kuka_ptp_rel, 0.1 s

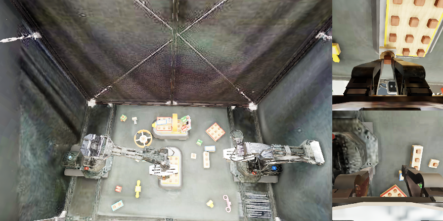R joints -2 -45 45 0 89 89, 1 -334 198, -1 0 -100, 0 100 0, 52. L joints -4 18 3 -17 67 -93, -96 39 107, -27 -1 -96, 7 -100 -1, 13. Camera -219 19 1228, 44 2 -90, 3 -100 0

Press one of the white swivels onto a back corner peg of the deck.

R: GRIP(53.0)
L: PTP_REL {A1 -0.10, A2 0.03, A3 0.01, A4 0.02, A5 0.06, A6 -0.28}
L: GRIP(0.0)
